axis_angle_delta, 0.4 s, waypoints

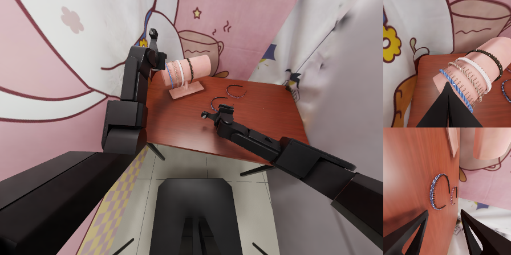R 590 -139 65, 88 -16 -44, 42 -14 90, 64. L 782 176 213, 79 -19 -58, -25 -97 -1, 0. Base. Camera 220 26 523, 50 0 -87, 0 -100 0

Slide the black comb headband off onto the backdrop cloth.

right position: 1.2 2.7 6.4; rotation: 0.95 0.22 -0.22 17.8; gripper: 5.0
left position: -0.3 0.2 -1.1; rotation: -0.03 0.98 0.21 1.4
